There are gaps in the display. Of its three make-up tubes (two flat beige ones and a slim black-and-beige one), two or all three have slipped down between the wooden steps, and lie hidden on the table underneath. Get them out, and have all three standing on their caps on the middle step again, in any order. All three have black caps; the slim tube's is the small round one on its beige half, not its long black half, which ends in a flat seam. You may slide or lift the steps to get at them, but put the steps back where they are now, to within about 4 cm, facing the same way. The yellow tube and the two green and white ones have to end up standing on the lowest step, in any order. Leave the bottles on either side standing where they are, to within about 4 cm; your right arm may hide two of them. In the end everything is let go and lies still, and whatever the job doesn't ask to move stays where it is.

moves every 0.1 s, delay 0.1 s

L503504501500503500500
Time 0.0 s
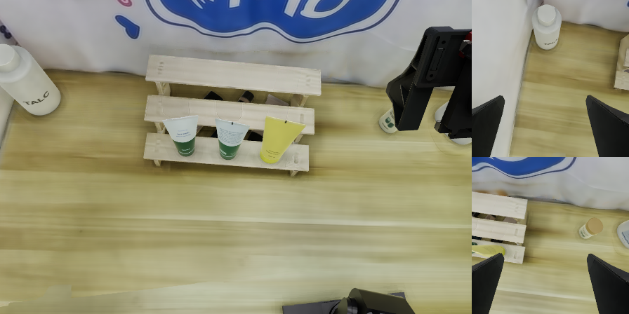C571 R563596304491554583600504509087 L423598291490559580599497515087

L506507503500506500500
L514515507500513501500
L521518510501520501500
L526523511501525501500
L531524513501528502500
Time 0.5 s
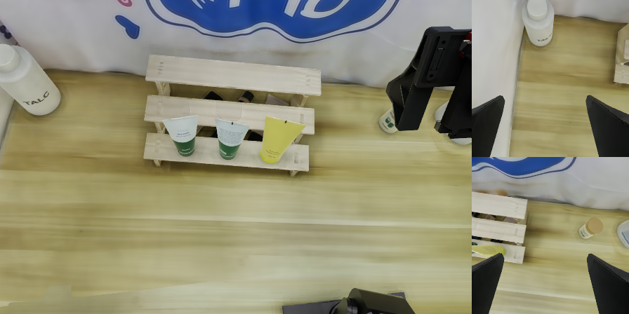C571 R563596304491554583600504509087 L426606293500561579600496503087

L534525514502530502495
L534526514501531502495
L532526512501531501495
L531525512502531501500
L530524511503532501500
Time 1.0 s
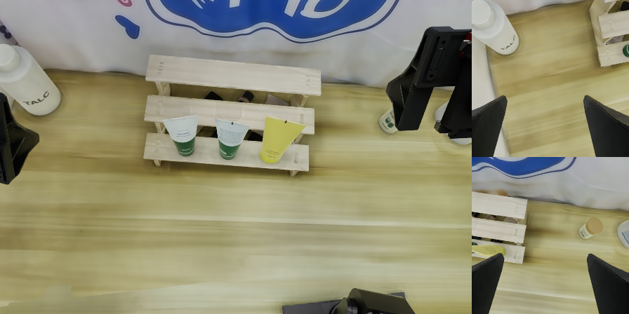C571 R563596304491554583600504509087 L437618298526563573595496470081

L529523510504532501500
L528522510504532500500
L528522509505532500500
L528522509505532500500
L528522509505532500500
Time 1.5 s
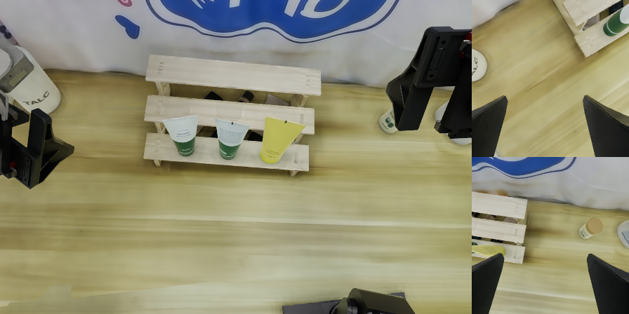C571 R563596304491554583600504509087 L446630301550564559579495439081

L527521509506532499495
L526519510506532499495
L524514513508532499500
L522510517510532499500
L520507520512531498500
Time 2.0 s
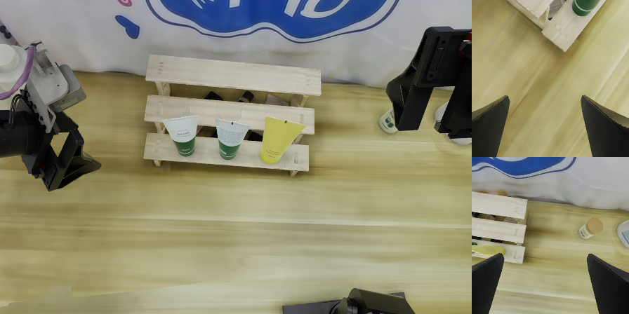C571 R563596304491554583600504509087 L455644301568565533552488415076

L520508521513531497500
L519509521513530497500
L517507521513528497500
L514503519513522497500
L513501519513519497500
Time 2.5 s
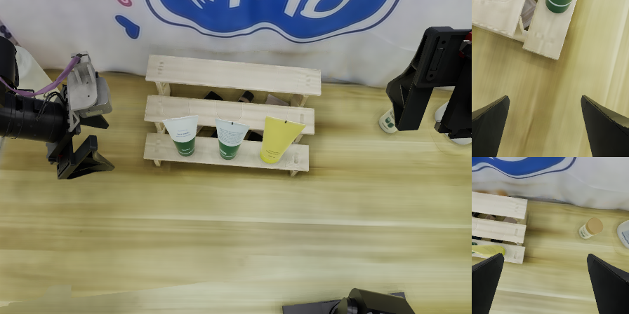C571 R563596304491554583600504509087 L461652304576564510521490403076

L512500517511516496500
L511500516509514496500
L510500514508512496500
L510498514508511496500
L510498514507510496500
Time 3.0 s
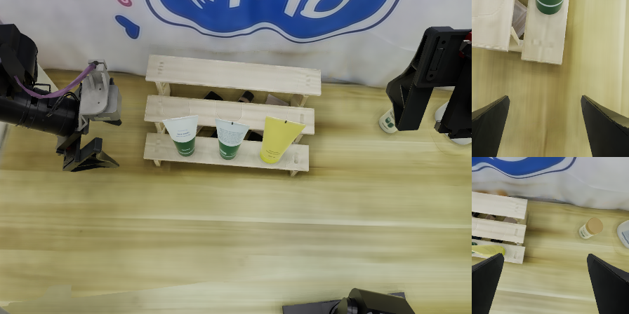C571 R563596304491554583600504509087 L464656306578563499505493400076

L510499514507510497500
L509499513506508497500
L507497511506506497500
L505496510505504497500
L504495510505502497500
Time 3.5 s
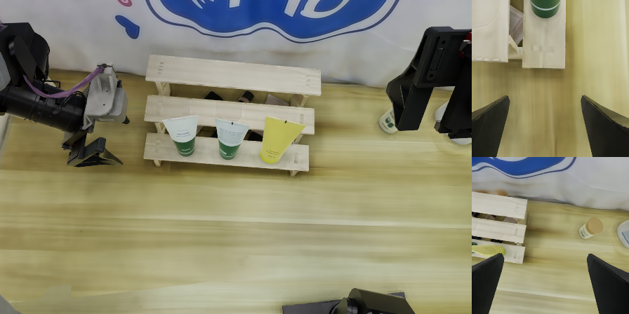C571 R563596304491554583600504509087 L465657307578562494497495400076

L504495510504502498500
L504494509504501498500
L504494509504501498500
L504496507503501498500
L504497505502501498500
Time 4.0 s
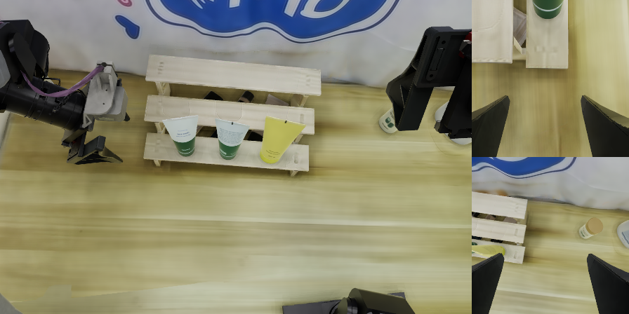C571 R563596304491554583600504509087 L465656309578562495496497400076

L503498503
L502499501
hold
hold
hold
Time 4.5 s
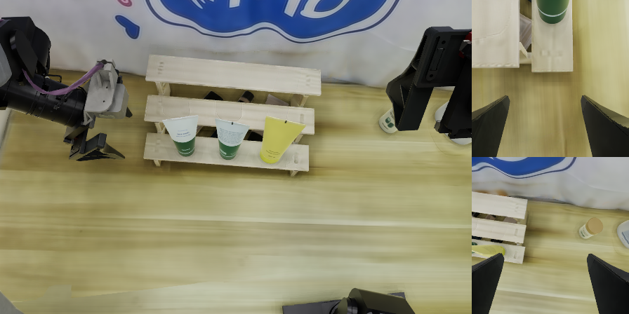C571 R563596304491554583600504509087 L466656309579561495495499400076

hold
L503502498
L507505497
L511509495
L513512491
L512512486496498499500
L510509487496498500500
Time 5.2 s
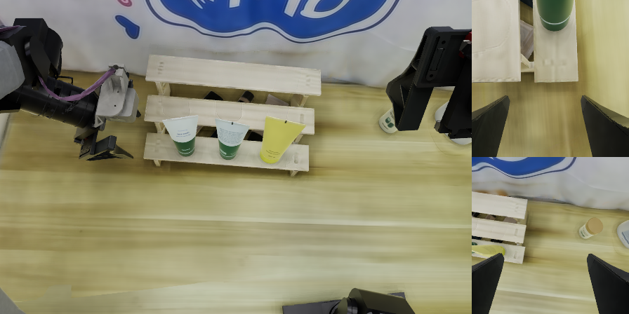C571 R563596304491554583600504509087 L470659310579561495493501400076

L508506489496498500500
L508504491497498500500
L507504491497497500500
L504503491497497500500
L504502491497498500500
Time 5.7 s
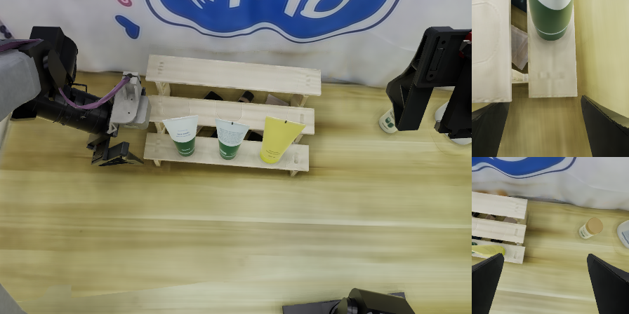C571 R563596304491554583600504509087 L474662309579560494493500400076

L505501492
L504501492
L502500491498498500500
L502500491
L502499492
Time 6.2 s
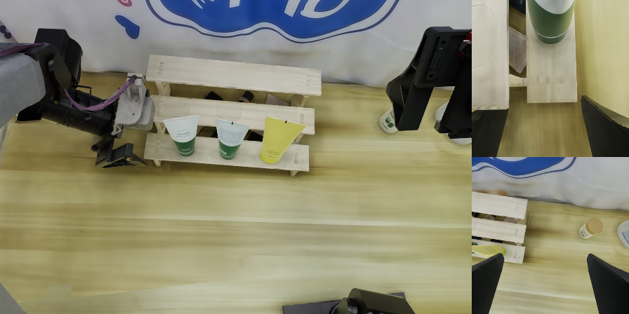C571 R563596304491554583600504509087 L475663308579560495494499400076

L501498492
L501497493
L501496495
L500495498
L500497499
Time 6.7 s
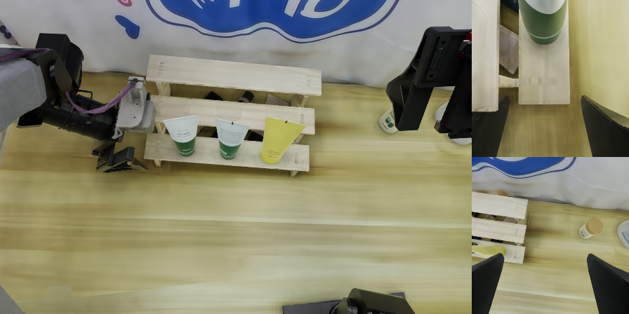C571 R563596304491554583600504509087 L475663307579560494495497400076

hold
hold
L500499500500500500460
L500499500500500500460
L500500500500500500478
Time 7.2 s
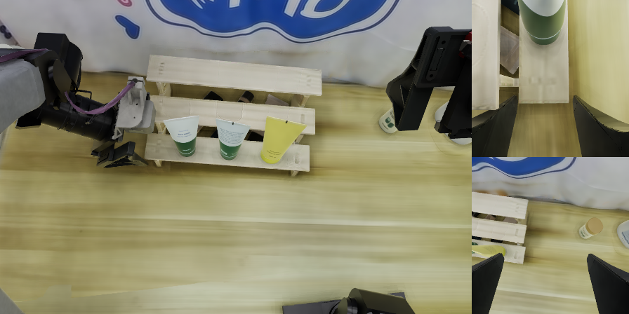C571 R563596304491554583600504509087 L475662307579560495495498400048

L500500500500500500489
L500500500500500500489
L500500500500500500489
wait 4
L500500499
L500500498
L500500496499500500490
L500500494
L499501492
L499501491499500500490
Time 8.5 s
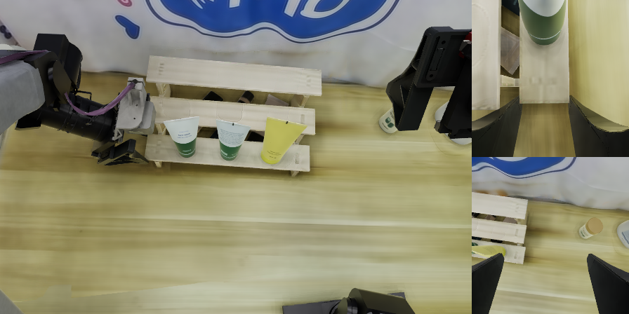C571 R563596304491554583600504509087 L475662306579560495496498400048

L499501489
L499501487
L499501485
L498501484
L498501484
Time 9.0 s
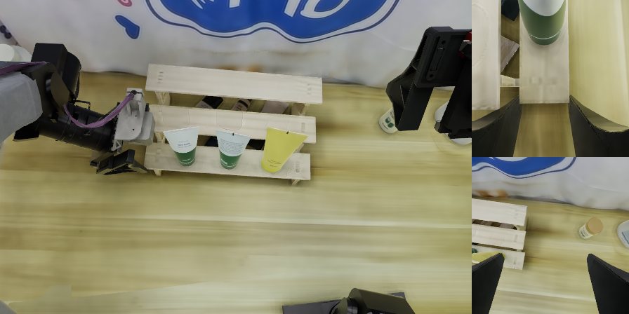C571 R563596304491554583600504509087 L475662301579560495495498400048

L498501483
L497500483
L497500484
L497501484499499500490
L497501484
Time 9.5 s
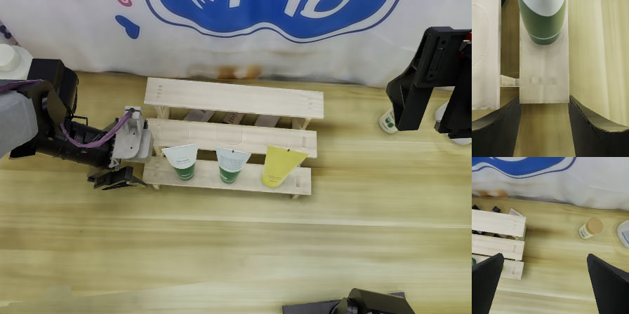C571 R563596304491554583600504509087 L475662294579561495495498400048

L497501484
L497500485
L497501485
L497501484499498500490
L497501484
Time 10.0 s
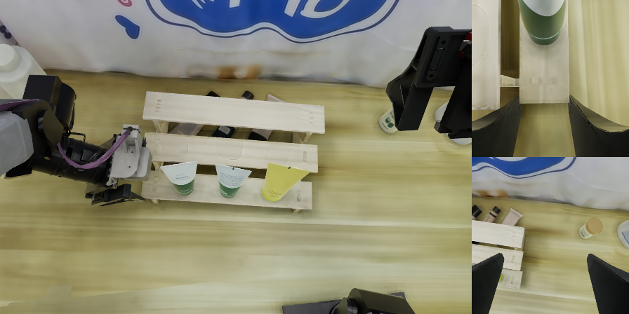C571 R563596304491554583600504509087 L475662288579561495495498400048

L497500485
L497500486
L497501485
L497501485
L497501485
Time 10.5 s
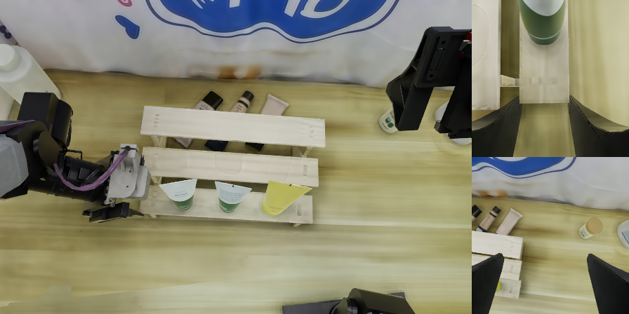C571 R563596304491554583600504509087 L475662281579561495496498400048

L497501485
L497501485
L498501484499498500490
L498501484
L498501484
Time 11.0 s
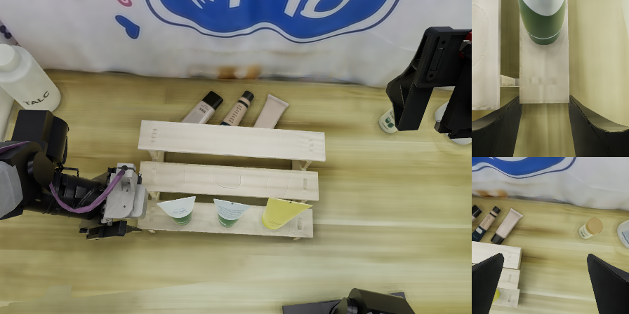C571 R563596304491554583600504509087 L474662275579561496497498400048

L498501486
L499501486
L499501485
L499501484
L499501484
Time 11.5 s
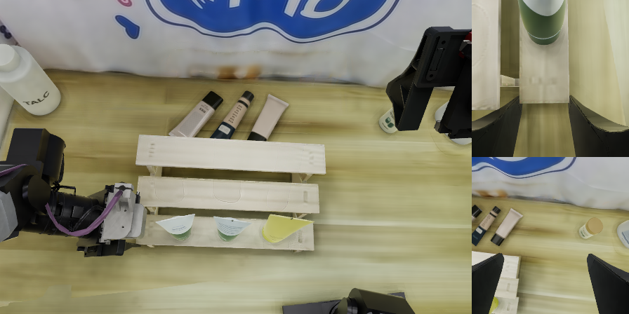C571 R563596304491554583600504509087 L474662269579561497498498400048

L500501484
L500502485500499499490
L499501490
L499501491
L500501493
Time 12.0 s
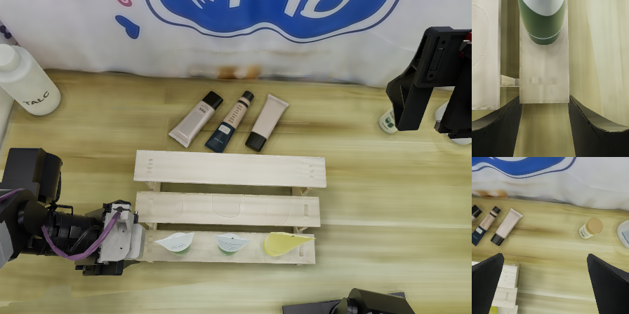C571 R563596304491554583600504509087 L474662263579561498499498400048

L500501492
L500501492
L500500491
L500500492
L500500494
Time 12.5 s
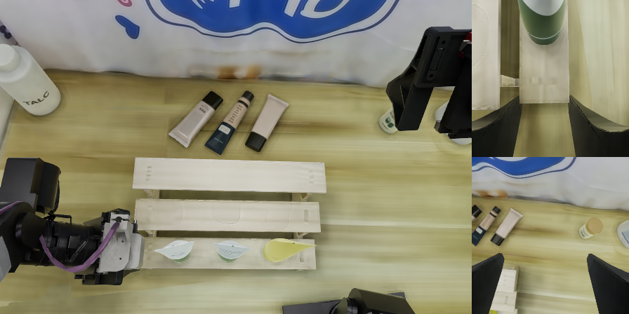C571 R563596304491554583600504509087 L475662260579561499500498400048

L501501497
L500501498
L500501498
hold
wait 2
R496507502498502500495
